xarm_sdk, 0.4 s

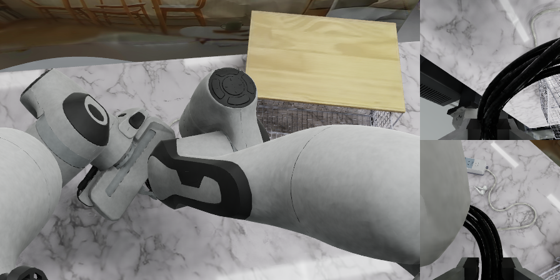R 456 49 211, 16 24 -96, 82 -57 0, 18. L 367 115 223, -40 -58 -71, 82 -57 0, 12. Camera 87 40 960, 45 -4 -89, -9 -100 0
right.set_servo_cartesian([455.8, 48.8, 210.5, -179.8, -17.0, 55.4])
right.set_gripper_position(201)
left.set_servo_cartesian([367.2, 114.8, 222.8, 179.8, 45.0, 55.0])
left.set_gripper_position(130)

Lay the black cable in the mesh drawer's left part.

right.set_servo_cartesian([456.3, 48.2, 211.2, -179.9, -17.1, 55.4])
right.set_gripper_position(0)
left.set_servo_cartesian([367.1, 114.3, 222.9, 179.9, 45.3, 55.0])
left.set_gripper_position(479)
